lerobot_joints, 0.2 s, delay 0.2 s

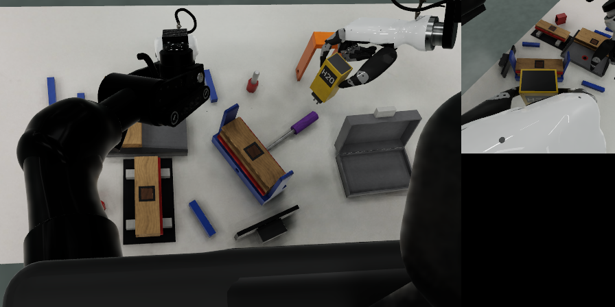R joints 75 -37 0 63 -74 24 32, 434 -120 221, -44 62 -65, 81 58 0, 39, tips -36 115 223, -30 170 204, -40 120 159, -60 125 150, -80 130 142. L joints -67 6 -1 -49 65 -6 36, 537 98 57, 5 -50 -86, 98 21 -6, 70, tips 35 101 227, 27 186 205, 41 123 159, 61 128 151, 82 134 144. Camera 5 181 879, 39 -16 -91, -6 -99 14
{"right_j1.pos": 74.7, "right_j2.pos": -37.2, "right_j3.pos": 0.3, "right_j4.pos": 62.6, "right_j5.pos": -73.7, "right_j6.pos": 23.7, "right_j7.pos": 32.1, "right_grip.pos": 40, "right_thumb_x.pos": -36.0, "right_thumb_y.pos": 115.4, "right_thumb_z.pos": 222.9, "right_index_x.pos": -29.6, "right_index_y.pos": 170.4, "right_index_z.pos": 204.5, "right_middle_x.pos": -39.6, "right_middle_y.pos": 120.0, "right_middle_z.pos": 158.6, "right_ring_x.pos": -60.1, "right_ring_y.pos": 125.1, "right_ring_z.pos": 150.1, "right_little_x.pos": -80.3, "right_little_y.pos": 130.0, "right_little_z.pos": 142.2, "left_j1.pos": -67.4, "left_j2.pos": 6.2, "left_j3.pos": -0.7, "left_j4.pos": -48.8, "left_j5.pos": 64.7, "left_j6.pos": -6.2, "left_j7.pos": 35.8, "left_grip.pos": 75, "left_thumb_x.pos": 35.2, "left_thumb_y.pos": 100.9, "left_thumb_z.pos": 226.5, "left_index_x.pos": 26.9, "left_index_y.pos": 185.9, "left_index_z.pos": 204.6, "left_middle_x.pos": 40.9, "left_middle_y.pos": 122.6, "left_middle_z.pos": 159.0, "left_ring_x.pos": 61.3, "left_ring_y.pos": 127.7, "left_ring_z.pos": 150.8, "left_little_x.pos": 81.6, "left_little_y.pos": 134.4, "left_little_z.pos": 144.4}

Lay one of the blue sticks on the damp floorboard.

{"right_j1.pos": 74.7, "right_j2.pos": -37.2, "right_j3.pos": 0.3, "right_j4.pos": 62.6, "right_j5.pos": -73.7, "right_j6.pos": 23.7, "right_j7.pos": 32.1, "right_grip.pos": 0, "right_thumb_x.pos": -35.9, "right_thumb_y.pos": 114.8, "right_thumb_z.pos": 223.1, "right_index_x.pos": -29.7, "right_index_y.pos": 169.9, "right_index_z.pos": 204.5, "right_middle_x.pos": -39.5, "right_middle_y.pos": 120.0, "right_middle_z.pos": 158.6, "right_ring_x.pos": -60.1, "right_ring_y.pos": 125.1, "right_ring_z.pos": 150.1, "right_little_x.pos": -80.2, "right_little_y.pos": 129.9, "right_little_z.pos": 142.1, "left_j1.pos": -66.9, "left_j2.pos": 3.3, "left_j3.pos": -0.6, "left_j4.pos": -45.6, "left_j5.pos": 64.9, "left_j6.pos": -6.0, "left_j7.pos": 35.3, "left_grip.pos": 92, "left_thumb_x.pos": 34.9, "left_thumb_y.pos": 96.2, "left_thumb_z.pos": 226.7, "left_index_x.pos": 25.6, "left_index_y.pos": 189.4, "left_index_z.pos": 203.2, "left_middle_x.pos": 40.9, "left_middle_y.pos": 122.6, "left_middle_z.pos": 159.0, "left_ring_x.pos": 61.3, "left_ring_y.pos": 127.7, "left_ring_z.pos": 150.8, "left_little_x.pos": 81.6, "left_little_y.pos": 134.4, "left_little_z.pos": 144.4}
